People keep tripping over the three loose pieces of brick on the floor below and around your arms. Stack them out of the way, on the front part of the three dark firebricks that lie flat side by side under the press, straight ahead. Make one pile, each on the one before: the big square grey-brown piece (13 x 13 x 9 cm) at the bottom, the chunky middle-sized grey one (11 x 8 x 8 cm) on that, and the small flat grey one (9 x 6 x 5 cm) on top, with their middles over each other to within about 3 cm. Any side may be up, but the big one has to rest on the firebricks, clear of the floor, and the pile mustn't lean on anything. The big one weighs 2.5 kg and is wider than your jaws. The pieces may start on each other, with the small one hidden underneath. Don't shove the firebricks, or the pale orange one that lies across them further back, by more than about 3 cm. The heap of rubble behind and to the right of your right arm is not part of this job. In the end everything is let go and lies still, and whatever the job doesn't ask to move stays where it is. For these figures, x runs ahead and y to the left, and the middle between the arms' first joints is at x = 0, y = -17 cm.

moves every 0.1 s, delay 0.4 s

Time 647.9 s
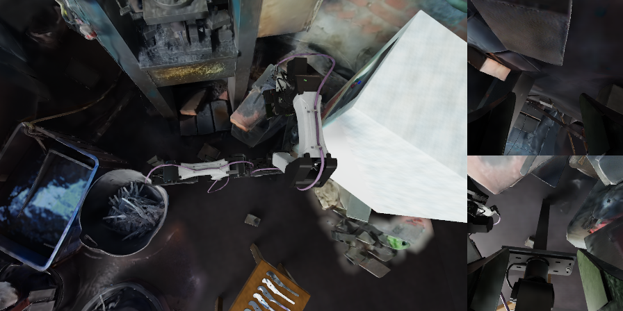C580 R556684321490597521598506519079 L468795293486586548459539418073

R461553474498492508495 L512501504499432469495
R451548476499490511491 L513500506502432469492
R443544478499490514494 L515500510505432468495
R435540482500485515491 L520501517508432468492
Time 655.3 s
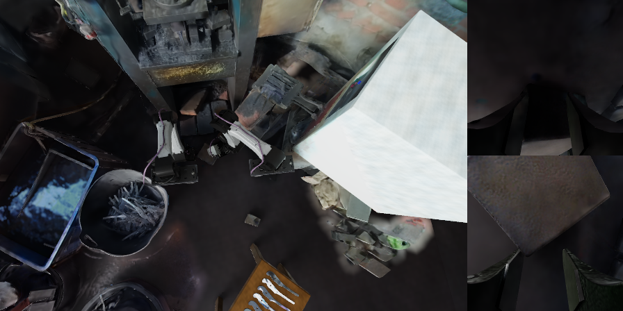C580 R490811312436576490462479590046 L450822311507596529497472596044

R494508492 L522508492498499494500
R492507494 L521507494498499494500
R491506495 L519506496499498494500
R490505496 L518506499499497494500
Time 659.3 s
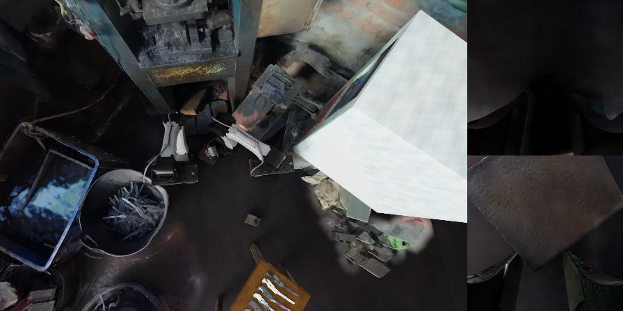C580 R488814309439578489462484591046 L455826308508596525500474597046

R499499502501499503500
R499499502501499503500
R499499501501498503500
R499499502501499503500
R499499502501499503500
R499499502501498503500
R498499502501499502500 L501500499500498500500
R497499502 L503500500500497500500
R497498503501500501500 L504500500500496500500
R497498504 L505500501500496500500
R484491512504500506500 L512497500500499495500
R472484519507499511500 L519495498500502489500
R462477524509498515500 L523493498500504486500
R452470529510497519500 L529491497501505483500
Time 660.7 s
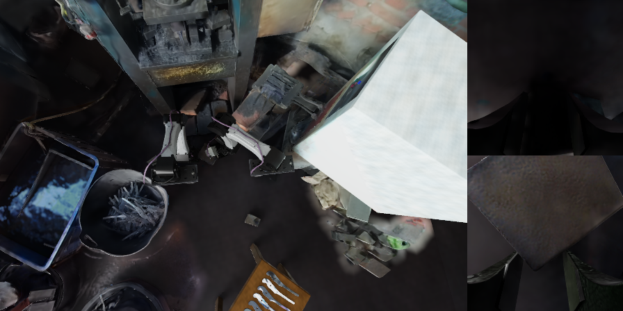C580 R488814309439578489462484591046 L456826308507596525497475597046

R443464532512496523500 L533489497501506481500
R435458536514496526500 L537487498501507478500
R429452539515495529500 L540485497502508476500
R422446541516494532500 L543484497502509475500
R419442543517493534495 L545482498502509474495
R415439544518493535495 L546481499503510473495
R413437545518493536495 L546481500503510472495
R412436545519493537505 L547480501503510472505
R413436545519493537500 L547480500503510472500
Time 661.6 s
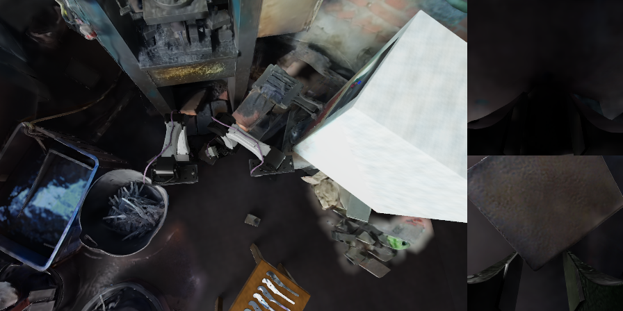C580 R488814309439578489463484591046 L456827308506597525495475597046

R413436546519493537500 L547480500503510472500
R413436545519493537500 L547480500503510472500
R412436545519493537500 L547480500503510472500
R412436546519493537500 L547480500503510472500
R413436545519493537500 L547480500503510472500
R412436545519493537500 L547480500503510472500
R413436545519493537500 L547480500503510472500
R413436545519493537500 L547480500503510472490
R413436546519493537500 L547480501503510472490
R412436545519493537500 L547480500503510472490
R413436545519493537500 L547480500503510472490
R412436545519493537500 L547480500503510472490
R412436545519493537500 L547480500503510472490
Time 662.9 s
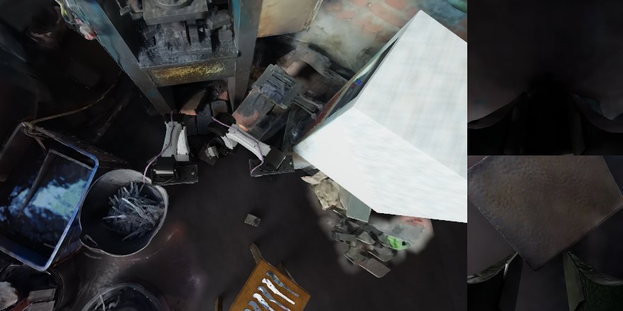C580 R488814309439578489463484591046 L456827308506597525495475597046

R413436545519493537500 L547480501503510472490
R413436545519493537500 L547480500503510472490
R412436546519493537500 L547480500503510472490
R413436545519493537500 L547480500503510472490
R412436546519493537500 L547480500503510472490
R413436545519493537500 L547480500503510472490
R412436545519493537500 L547480500503510472490
R412436546519493537500 L547480500503510472490
R412436546519493537500 L547480500503510472490
R412436546519493537500 L547480500503510472490
R413436545519493537500 L547480501503510472490
R413436545519493537500 L547480500503510472490
R407430547520492539490 L548478502504510471490
R402425549521491541490 L549476505505510470490
R397418551522491544490 L551474507506511469490
R391412553524490547490 L553472508507512468490
R386404555525489550490 L556469509508513466490
R381397557527488552490 L559466510508513464490
R380393557527488553490 L560463510509514464490
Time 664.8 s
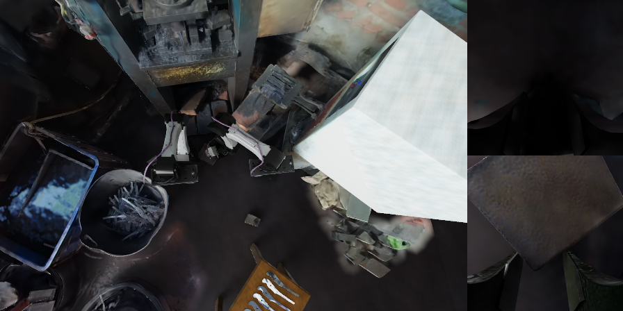C580 R488814309439578489463484591046 L456827308506597525495475597046

R379389557527487554490 L560460510509514463490
R380385557527487554490 L560455510509514463490
R380381556527487553490 L560451510509514464490
R381378556527487553490 L560447510509514464490
R381375556527487553490 L560444511509515464490
R380376558527488553493 L560448516511516464490
R379379560528488553494 L560452520512517465490
R379382561529488553493 L560455522513517465490
R379383561529488553490 L560455522513516465490
R379383561529488553490 L560455522513517465490
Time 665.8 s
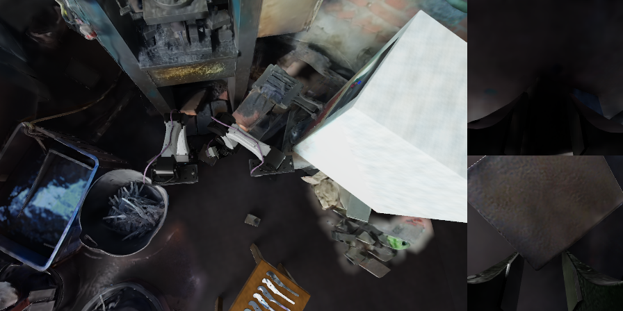C580 R489812308439578488462485591044 L456824305507597522492478597045

R379383561529488553504 L560455521513517465490
R379383561529488553500 L560455522513517465490
R379383561529488553490 L560455522513517465490
R379383561529488553490 L560455522513517465490
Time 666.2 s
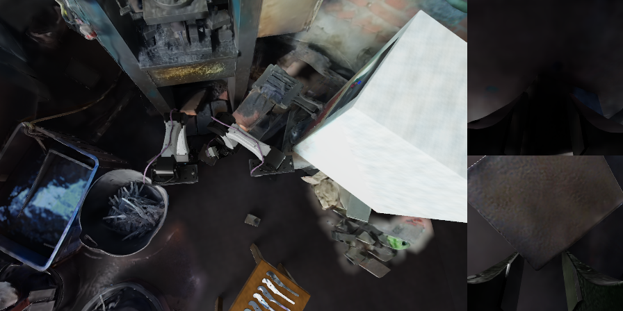C580 R489812308439578487462485591044 L456823305507597522492478597045

R379383561529488553504 L560455521513517465490
R379383561529488553500 L560455522513517465490
R379383561529488553500 L560455521513517465490
R379383561529488553490 L560455522513517465490
